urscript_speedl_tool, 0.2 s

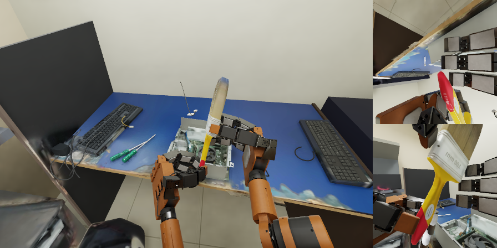R 85 359 418, -97 -20 11, 10 -80 -59, 69, tips -130 -38 143, -187 -136 126, -150 -155 127, -117 -174 118. L 50 491 371, 96 22 14, -26 69 67, 31, tips -135 64 124, -137 109 124, -99 122 124, -77 148 112. Base. Camera 679, 0 62 78, 100 1 0

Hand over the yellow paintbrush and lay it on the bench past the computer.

speedl(in_tool([0.001, -0.004, -0.011, 0.01, 0.01, 0.02]), a=5) # right
rq_move(104) # right
set_thumb([0.008, -0.002, 0.000]) # right
set_index([0.000, 0.000, 0.000]) # right
set_middle([0.000, 0.000, 0.000]) # right
set_ring([0.000, 0.000, 0.000]) # right
speedl(in_tool([-0.013, -0.012, -0.022, 0.01, -0.01, 0.03]), a=5) # left
rq_move(166) # left
set_thumb([0.003, -0.016, 0.016]) # left
set_index([-0.022, 0.025, 0.024]) # left
set_middle([-0.070, 0.071, 0.013]) # left
set_ring([-0.058, 0.064, 0.016]) # left
set_base([0.000, 0.000, 0.00])
